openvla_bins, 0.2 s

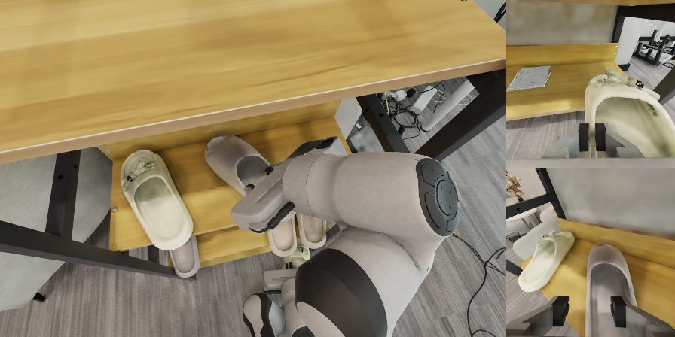R 16 22 459, -55 -1 84, 68 -58 44, 44. L 137 376 953, -1 -34 94, 100 -8 -2, 7. Camera 1216, -1 -45 -89

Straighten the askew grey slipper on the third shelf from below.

127 128 129 127 128 127 148 128 128 129 129 128 128 0
